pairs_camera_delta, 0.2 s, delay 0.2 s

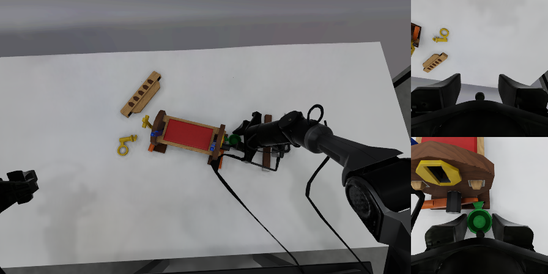R 90 10 786, -52 13 84, 26 -92 30, 38. L -350 80 490, -11 -19 98, -97 25 -6, 53. Camera 774, 0 -31 -95

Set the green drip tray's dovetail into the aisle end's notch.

R: position x=+0 y=+3 z=+8 rotation rx=+0.1 ry=+0.2 rz=+0.0 grip=-14 | L: grip=-1
